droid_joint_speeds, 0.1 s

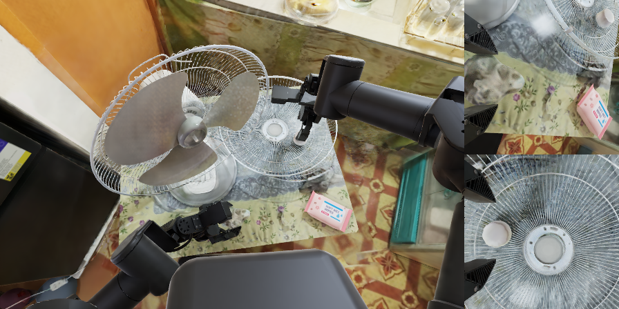R joints -93 -29 117 -75 -40 46 49, 540 -204 114, -1 0 -100, 99 -16 -1, 73. L joints 17 34 -35 -142 -17 59 -38, 238 18 87, 25 -60 -76, -92 -39 1, 67. Camera 143 21 898, 35 1 -94, 2 -100 0

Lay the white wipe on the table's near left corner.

[0.02, -0.11, -0.12, -0.18, -0.14, 0.14, -0.22, 0.32, 0.25, 0.13, 0.24, -0.06, 0.10, -0.19, 0.02, 0.58]
